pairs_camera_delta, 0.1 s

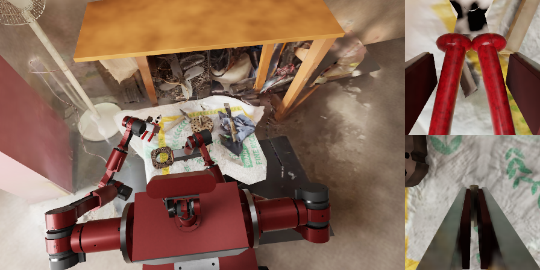R -98 136 1306, -16 36 92, 96 -16 23, 4. L -298 -51 1405, 24 5 97, 91 34 -24, 51. Camera 1256, -3 -51 -86

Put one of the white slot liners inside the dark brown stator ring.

R: position x=-60 y=-12 z=+8 rotation rx=+2.7 ry=-4.6 rz=-3.1 grip=-4 | L: rotation rx=-0.1 ry=+0.0 rz=+0.0 grip=-41
